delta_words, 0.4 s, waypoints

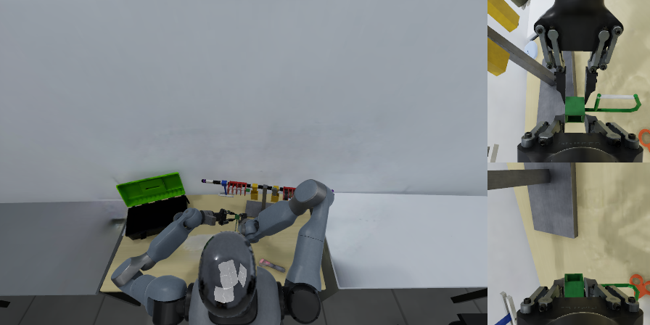R -59 1129 583, -25 74 62, -17 60 -78, 27. L -86 1134 593, 70 63 34, -16 60 -78, 27. Camera 1242, -2 74 68, 100 3 0

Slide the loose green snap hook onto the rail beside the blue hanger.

R right 0 tipaway 0 open 20 L tipaway 0 close 27
